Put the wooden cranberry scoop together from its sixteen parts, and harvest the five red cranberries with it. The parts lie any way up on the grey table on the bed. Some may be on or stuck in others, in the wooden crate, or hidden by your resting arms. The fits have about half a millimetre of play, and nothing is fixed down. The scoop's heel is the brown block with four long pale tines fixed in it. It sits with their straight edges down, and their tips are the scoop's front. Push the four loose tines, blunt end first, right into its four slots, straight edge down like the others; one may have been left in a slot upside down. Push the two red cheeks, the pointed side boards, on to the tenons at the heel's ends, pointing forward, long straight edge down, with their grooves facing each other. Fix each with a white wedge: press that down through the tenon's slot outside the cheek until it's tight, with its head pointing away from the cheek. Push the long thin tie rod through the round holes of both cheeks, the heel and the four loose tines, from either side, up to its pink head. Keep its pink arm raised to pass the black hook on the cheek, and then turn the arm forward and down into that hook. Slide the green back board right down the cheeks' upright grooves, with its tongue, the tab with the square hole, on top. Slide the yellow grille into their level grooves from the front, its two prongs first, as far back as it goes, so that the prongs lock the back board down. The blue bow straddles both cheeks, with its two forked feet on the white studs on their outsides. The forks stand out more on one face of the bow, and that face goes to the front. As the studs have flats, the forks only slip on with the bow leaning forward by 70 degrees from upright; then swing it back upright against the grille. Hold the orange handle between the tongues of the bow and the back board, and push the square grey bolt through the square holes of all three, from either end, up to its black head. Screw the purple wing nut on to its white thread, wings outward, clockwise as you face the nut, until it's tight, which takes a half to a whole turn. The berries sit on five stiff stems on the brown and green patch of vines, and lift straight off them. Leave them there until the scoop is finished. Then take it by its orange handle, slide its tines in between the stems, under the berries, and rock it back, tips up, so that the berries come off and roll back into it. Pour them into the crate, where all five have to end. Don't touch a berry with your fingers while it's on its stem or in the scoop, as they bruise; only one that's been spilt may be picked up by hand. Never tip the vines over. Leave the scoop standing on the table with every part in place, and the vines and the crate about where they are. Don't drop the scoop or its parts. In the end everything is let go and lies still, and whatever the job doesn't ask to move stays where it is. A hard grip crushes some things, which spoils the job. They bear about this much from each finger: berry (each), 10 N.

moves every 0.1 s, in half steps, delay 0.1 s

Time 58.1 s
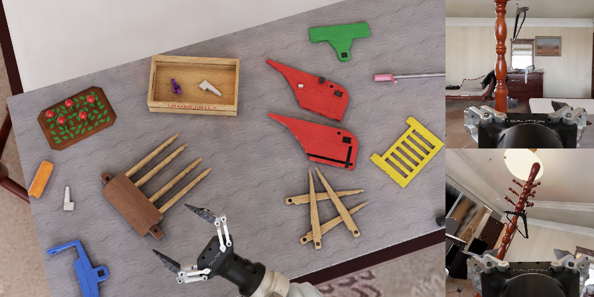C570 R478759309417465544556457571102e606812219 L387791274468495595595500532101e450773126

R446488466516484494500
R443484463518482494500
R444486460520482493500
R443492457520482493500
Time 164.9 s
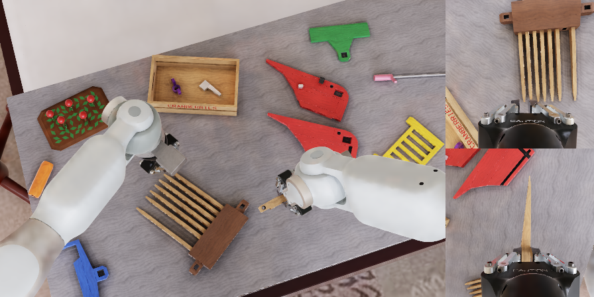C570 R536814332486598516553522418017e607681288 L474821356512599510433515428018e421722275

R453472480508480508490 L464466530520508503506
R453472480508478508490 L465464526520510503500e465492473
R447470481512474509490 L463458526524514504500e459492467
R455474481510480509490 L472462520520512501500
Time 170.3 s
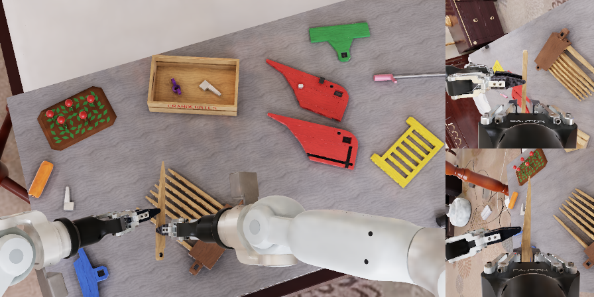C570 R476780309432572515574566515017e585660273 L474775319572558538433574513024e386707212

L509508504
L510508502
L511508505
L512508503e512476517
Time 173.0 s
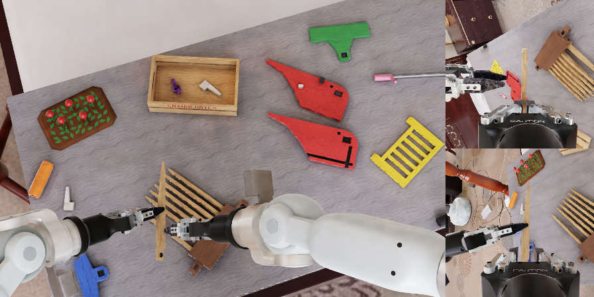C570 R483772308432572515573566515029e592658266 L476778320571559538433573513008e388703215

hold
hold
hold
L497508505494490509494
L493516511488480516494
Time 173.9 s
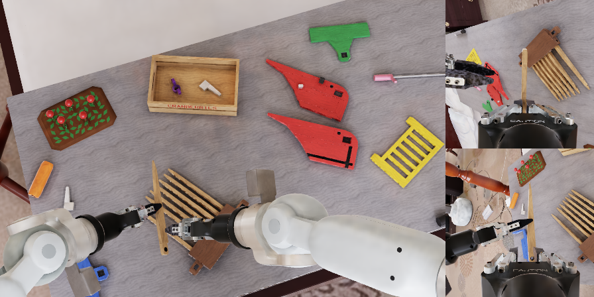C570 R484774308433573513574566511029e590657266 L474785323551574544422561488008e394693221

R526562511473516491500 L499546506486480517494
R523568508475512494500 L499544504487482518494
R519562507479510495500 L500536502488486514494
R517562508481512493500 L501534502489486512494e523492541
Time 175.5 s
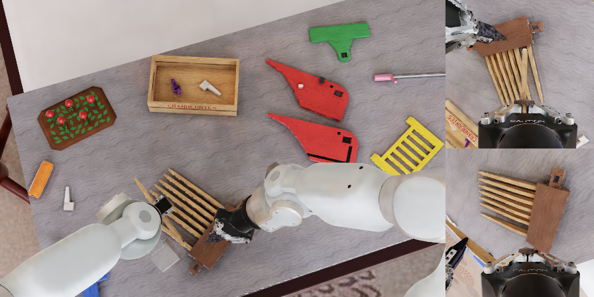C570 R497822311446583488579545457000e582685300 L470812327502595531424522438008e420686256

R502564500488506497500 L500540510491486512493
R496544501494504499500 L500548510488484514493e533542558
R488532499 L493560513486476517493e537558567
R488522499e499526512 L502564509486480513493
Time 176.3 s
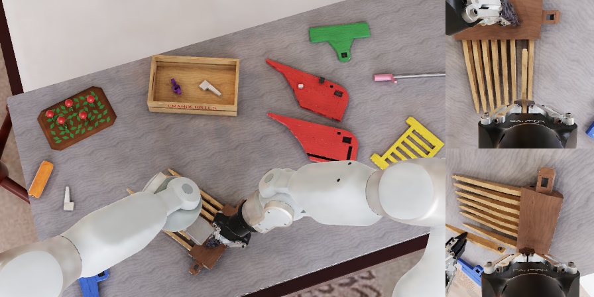C570 R496835311447584484578540452000e582696306 L468831329479596516439499421008e432701274

R498504501 L501522502
R498506500 L500522502
R498506500 L500518502e486532505
R498506500 L501516502e483536504
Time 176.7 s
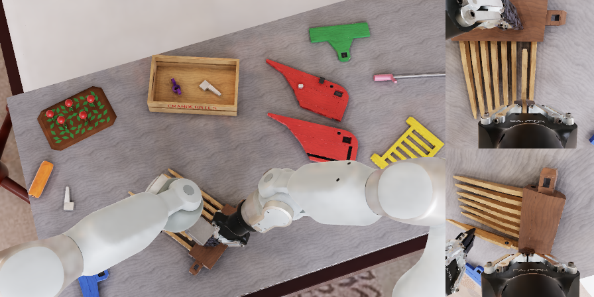C570 R495835311447583485578541452000e581697306 L468835330478596516439499421008e430706276

R500508498 L504516499
R500508498 L502516500
R503508497 L499514504
R503508497e505508503 L500508502e491518502
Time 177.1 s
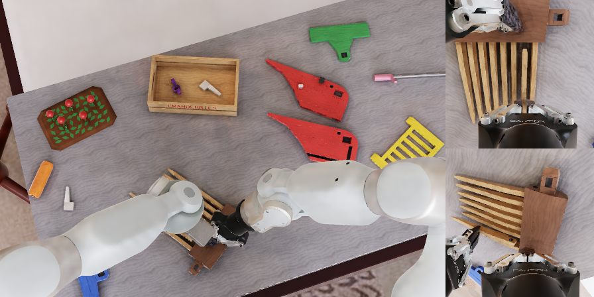C570 R495835311446583485578541452000e581697307 L469838329479597516439500421008e429710276

R503508497e505508503 Le492514500
R505506497
R505506497
R505506497
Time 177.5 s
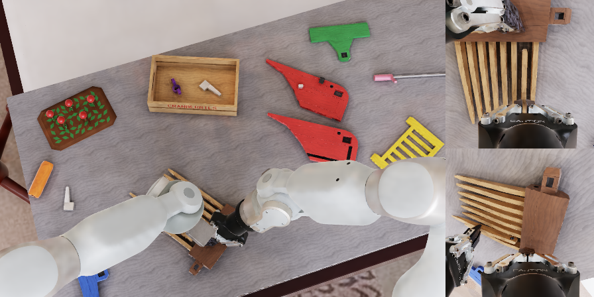C570 R494835311446583485578542452000e582698307 L469838329479597516439500421008e428712277

R505506497
R505506497
R505506497
R505506497
R505506497
R505506497
R505506497
R505506497
R505506497 L505504497501500502509
R505506497 L508508494505500505500
R505506497 L510506492
R505506497 L512504486e494514501
R505506497 L511502490e490516500
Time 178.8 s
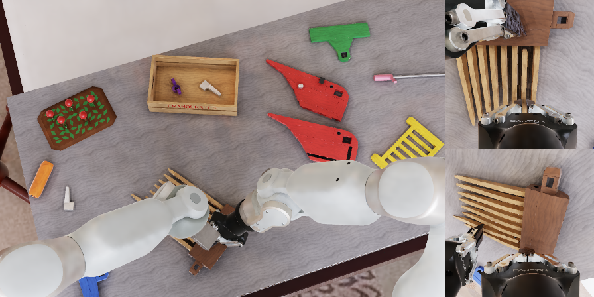C570 R494835311446583485578542452000e582698307 L470839329476595518439500420008e429712277

R505506497 L513504489
R505506497 L513502491
R505506497 L513500489
R505506497 L513500489
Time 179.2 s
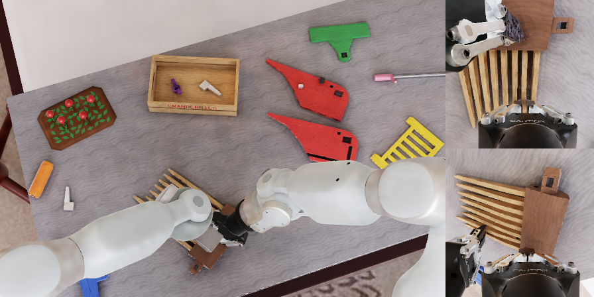C570 R494835311446583485578542452000e582698307 L471839328476595518440500420008e428714277

R505506497 L508502492e492510498
R505506497 L505502495e492510498
R505506497 L503502495
R505506497 L503500497
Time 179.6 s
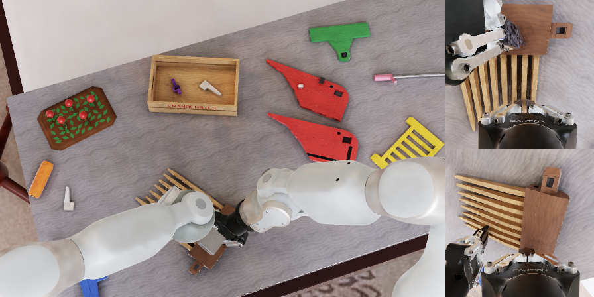C570 R494835311446583485578542452000e582698307 L472839327477596518439500420008e428715277

R505506497
R505506497
R505506497
R505506497
R505506497
R505506497
R505506497
R505506497
R505506497
R505506497 L505500497
R505506497 L510500492
R505506497 L512500493502500500500
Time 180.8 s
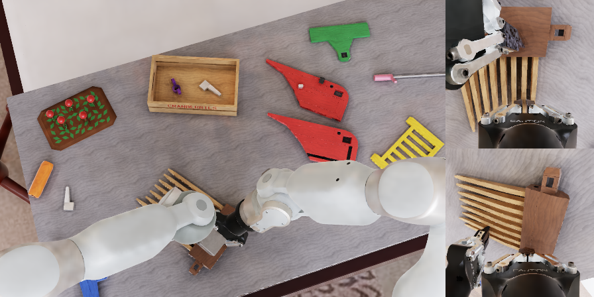C570 R494835311446583485578542452000e582698307 L473839326477596518439500421008e428715278

R505506497 L512500493
R505506497 L513500491
R505506497 L512500493501500502500e499516504
R505506497 L507502496e498516501
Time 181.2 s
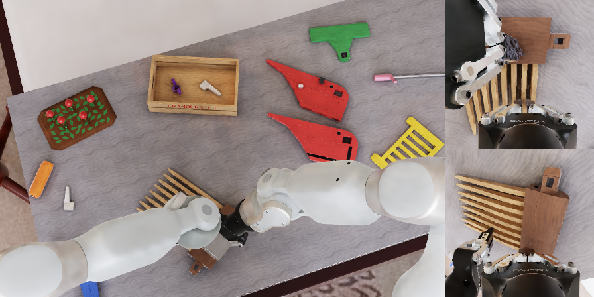C570 R494835311446583485578542452000e582698307 L475839325475595519440500420008e428716278

R505506497 L505504495
R505506497
R505506497
R505506497
R505506497
R505506497
R505506497
R505506497
R505506497
R505506497
R505506497
R505506497
R505506497 L502500500500500500514
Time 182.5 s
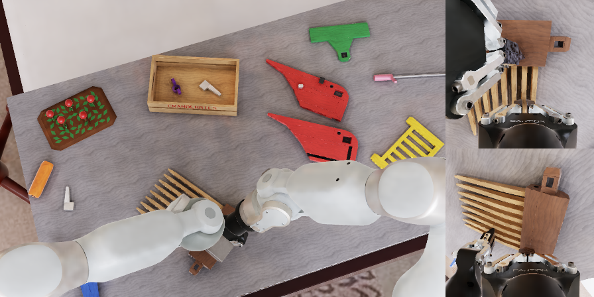C570 R494835311446583485578542452000e582698307 L475839324475595519440500420008e428717278

R505506497 L502500500500500500507
R505506497
R505506497 L497498503
R505506497 L497498503
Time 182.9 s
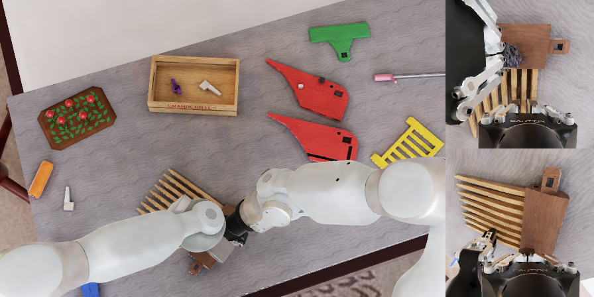C570 R494835311446583485578542452000e583697306 L476839324476595519439500421016e428718278

R505506497 L497498503
R515478499 L497498503
R524450502
R525448525498516508500
R522460546499532514500
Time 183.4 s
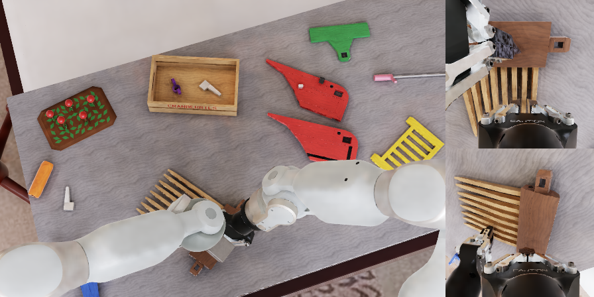C570 R498829312445583486576542449000e588694304 L476839324476595519439500420015e428718278

R531480549497536514500
R527482548496536516500e574518483 Le488514497
R527488548496536516532e574524483 Le488516497
R525492547496536516532
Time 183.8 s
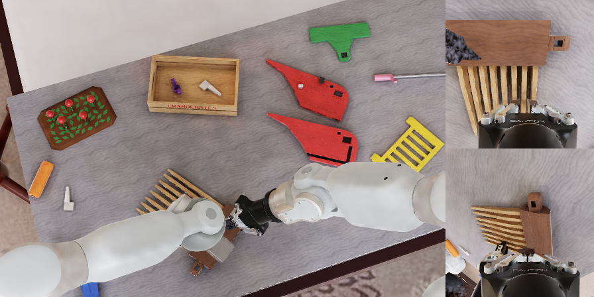C570 R505826322436577500555546431007e601696300 L476839324475595519439500420015e428718278

R527494548496536516525
R527494548497536514508
R527494548497536514500
R526494545496536516500
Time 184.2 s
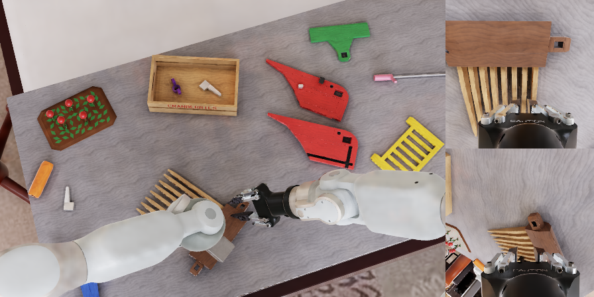C570 R510825332430570515531549418031e612701297 L476839324475595519439500420015e427719278

R530496546496538516500 Le490514498
R530496546497536514500 Le488516497
R527496548497536514500
R527496550496536516500e539536483
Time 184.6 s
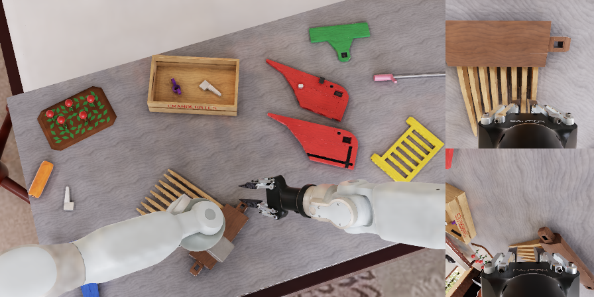C570 R517826342431564533503548412031e620706294 L476839324475595519439500420015e426721278

R527496548496536516500e537536484
R529496550499536514500
R527496550499534514500
R527496550496536516500
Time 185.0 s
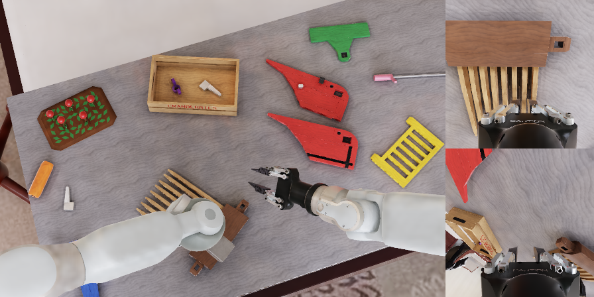C570 R523826352435558548476544414031e625712292 L476839324475595519439500420015e426721278

R528496552496536516500 Le490514498
R527496550499536514500 Le488516497
R528496552499536514500
R527496550497534514500e511532498
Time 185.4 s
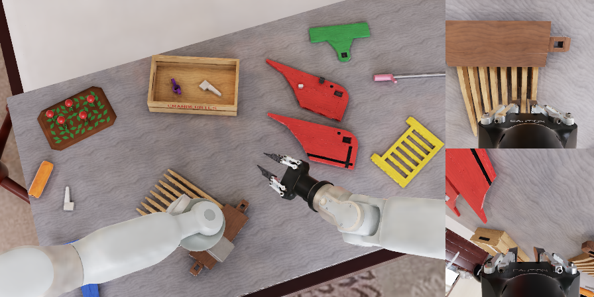C570 R529826362444554563449538423031e627718292 L476839324475595519439500420015e425723277

R530496553499536514500e508532500
R530498553498538516500
R529500550496536516500
R526498552499534514500
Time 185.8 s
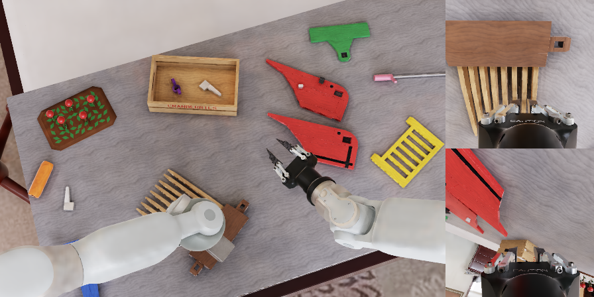C570 R536827372458551575427529438031e627724293 L476839324475595519439500420015e424723277

R528496554499534514500 Le491514496
R526500552497536514500 Le491516496
R528498554499536514500
R526498552499534514500e486530513
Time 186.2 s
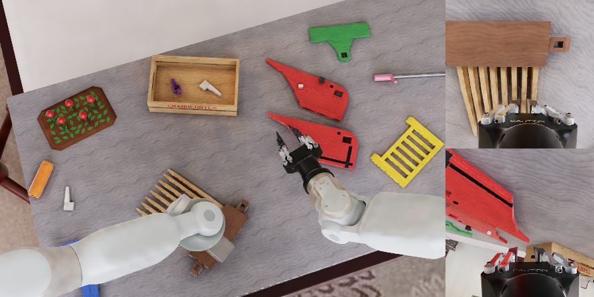C570 R542828382473550583411520459031e624728296 L476839324475595519440500420015e424725277

R530500555499536512500
R528500554499536514500
R525502551499532514500
R525502547500528510500
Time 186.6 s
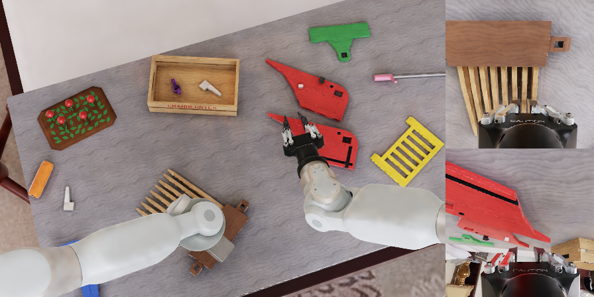C570 R549829392490550586402511482031e620733299 L476839324475595519439500420015e424725277

R520500538498522508500
R513500530501518506500
R512498528501514506500
R507502520499512504500 Le493510496
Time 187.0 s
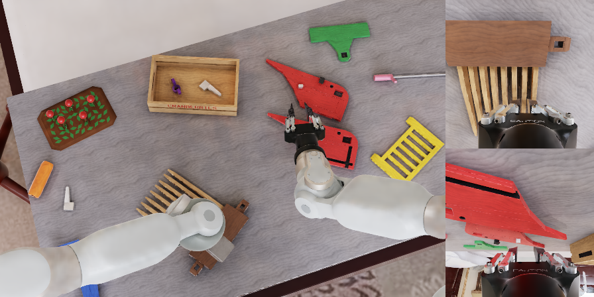C570 R552831398499551586400506495031e617736301 L476839324475595519439500420015e423725277

R509498521501510504500 Le493510496
R504500517501508504500e496516501
R508500516501510502500
R508500516501508502500
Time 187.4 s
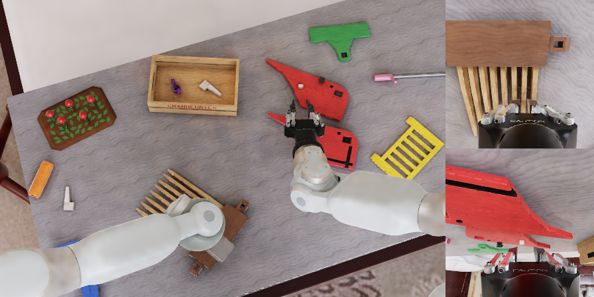C570 R554832401503551586400504501031e615738302 L476839324475595519440500420015e423726277

R504498515499506504500
R505496512
R501492506
R499494504
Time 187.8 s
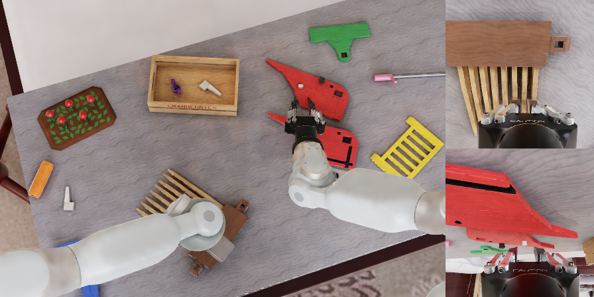C570 R555833403504552585400503503031e615739303 L476839324475595519439500420015e423726277

R499494504
R500494502
R501494502
R501496502
R500496502
R501496502
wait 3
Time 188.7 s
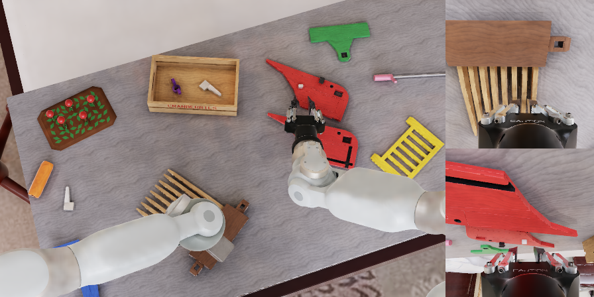C570 R555832403504552585400503504031e614740303 L476839324475595519439500420015e423727277

hold
R501514521
R502526542
R504530542
R506526536
R504520526
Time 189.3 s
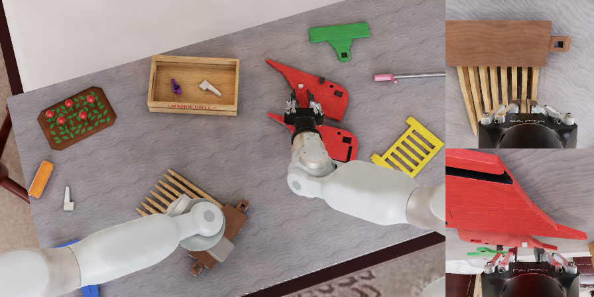C570 R555836411504552586400502504031e611742304 L476839324475595519439500420015e423727277

R503516519
R500510510500500500468
R500506502500500500468
R498504500498500500480
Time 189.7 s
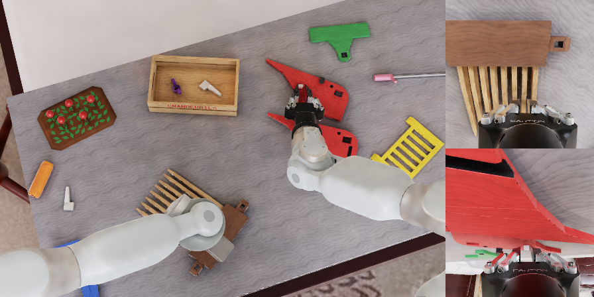C570 R556838414505551586400502504012e609744305 L476839324475595519439500420015e423727277

R498504500498500500489
R499504498500500500489
R499504498500500500489
R499490498
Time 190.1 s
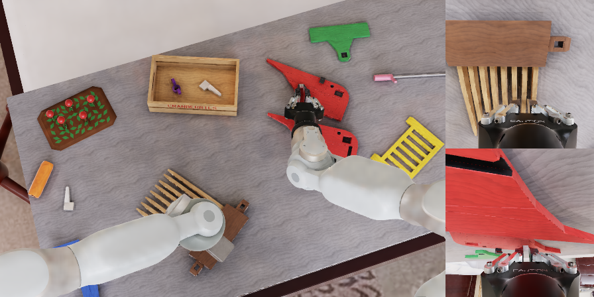C570 R556838414505551586400502504012e609743305 L476839324475595519439500420015e423727277

R499476498
R500446500
R503424503
R499446504
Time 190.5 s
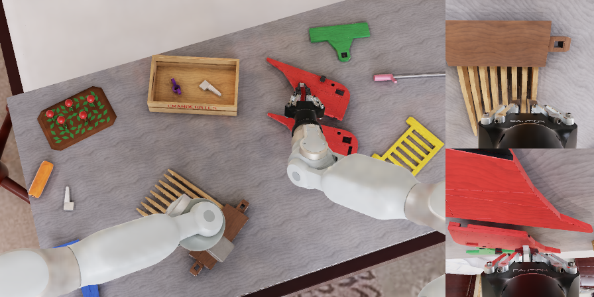C570 R556830413505552585400503504012e611740304 L476839324475595519439500420015e423727277

R497478503e510500494
Re507508496
hold
R504496501
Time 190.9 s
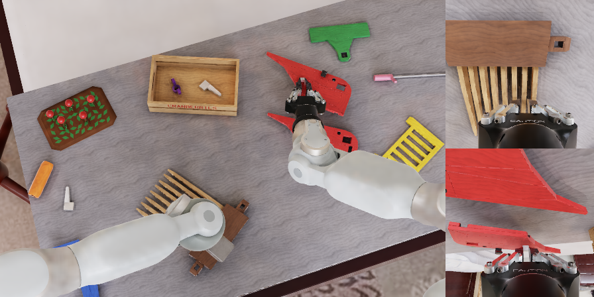C570 R555828413505552585400502504012e614738303 L476839324475595519439500420015e423726277

R503496503
R501496502
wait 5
R487472485488502505490 L508474494
R473444469479502511490 L515446489
R453434466475502519490 L519440488498496489500
R452456460472504520490 L517452488497490479500
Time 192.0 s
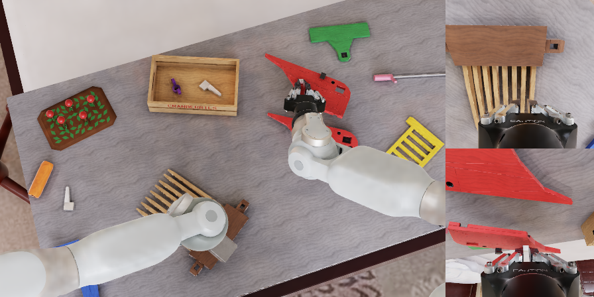C570 R551820408502564577400496507012e616734302 L478831322478596518441501420015e420724275

R455470458471504518490 L511470490496484472500
R455476458471504518490 L512480493495482468500
R454480460472504520490e502500499 L511490490494482468500
R455484458471504520490e500504500 L511492490495480468500e452522460
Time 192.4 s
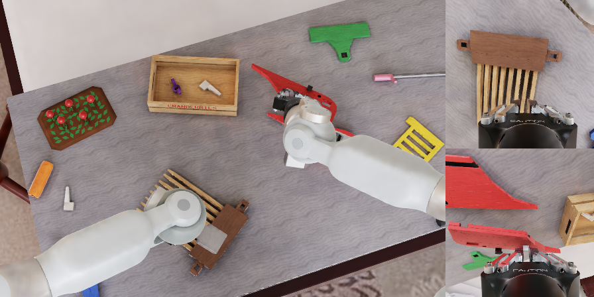C570 R542816398495579561402484512012e617730301 L480827321497599513453510413015e410726267

R459490457469504517490 L513494491495480468500e455524458
R460490459471504518490 L511496490495482470500
R456490460471504518490 L511498490494482468500
R456492460471506518490 L511498490494482468500
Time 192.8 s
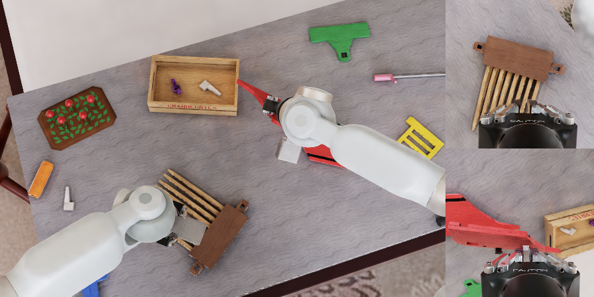C570 R534815388486590541405476520012e616730302 L483826319518598510468516407015e401732258

R454494460471506518490 L508498494495480470500
R456498460471504520490 L510498492495480468500
R459502459471504520490 L511498490494482468500
R460504459469504517490 L509500490493482469500
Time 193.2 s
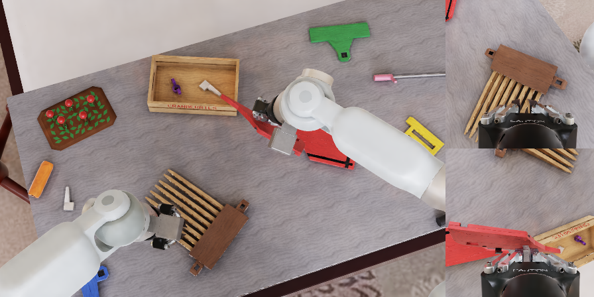C570 R525814379474594521410468530012e613731303 L485826317539591510485517403015e394740248

R457506459469504517490e483528510 L510500494495480468485
R457508459471504518490e484532508 L508502494495480468485
R456514454469504519490 L508504492493482469493
R457514457469506517490 L512504493493482469500
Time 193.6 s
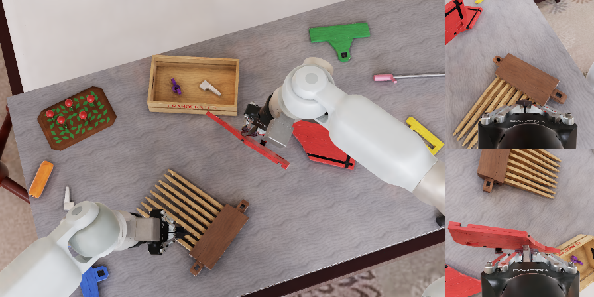C570 R516815370462592501416465540012e610736305 L488826315558580513502515401000e389747238

R457518459469506517490 L509506496493480469500
R457524457469504519490 L508506494494480468500
R461540458469504517490 L510508494495480470500
R464548460472504514490 L508512494495482472500
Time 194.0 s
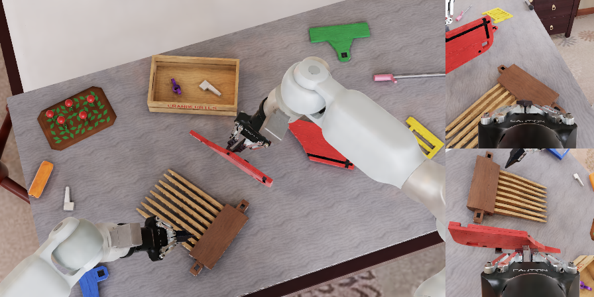C570 R508820361450585483422464551012e607741306 L490827315572566520519508402000e387752231

R476536473484502508490 L507508496496490483500
R490536489493502504490 L506516499495490486500
R495538497 L514512503496488483500
R495542495 L511520498496490485500
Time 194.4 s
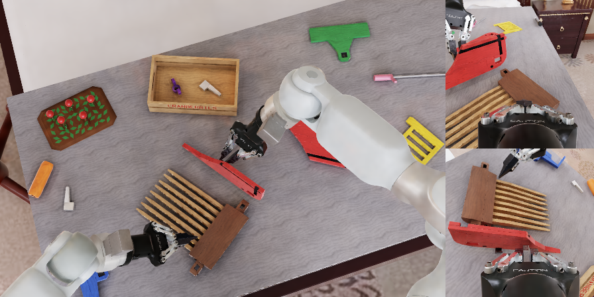C570 R505827358446581477424465555012e605746307 L493829314579556524528502404000e387756227

R495528495 L506514499498494491500
R497514495 L505514503
R497506497 L509514504
R497504497 L512516503
